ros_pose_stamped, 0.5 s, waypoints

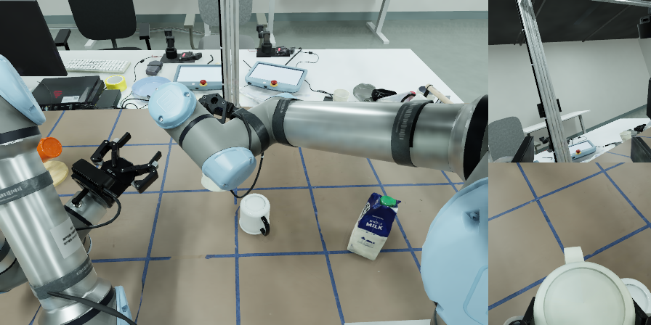R 452 33 234, 49 -21 -85, -44 -90 -3, 77. L 458 212 284, 81 -54 23, -48 -84 -26, 88. Camera -125 1 773, 72 -3 -69, -4 -100 1
right_pose: {position: {x: 0.4515, y: 0.0327, z: 0.2336}, orientation: {x: 0.935, y: -0.223, z: 0.273, w: 0.049}}
right_gripper: {position: 0.0775}
left_pose: {position: {x: 0.4585, y: 0.2118, z: 0.2844}, orientation: {x: 0.566, y: -0.256, z: 0.774, w: 0.122}}
left_gripper: {position: 0.0876}

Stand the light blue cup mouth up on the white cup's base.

right_pose: {position: {x: 0.4205, y: 0.0853, z: 0.1062}, orientation: {x: 0.904, y: -0.109, z: 0.412, w: 0.034}}
right_gripper: {position: 0.0371}
left_pose: {position: {x: 0.5046, y: 0.4231, z: 0.2719}, orientation: {x: 0.479, y: -0.307, z: 0.810, w: -0.145}}
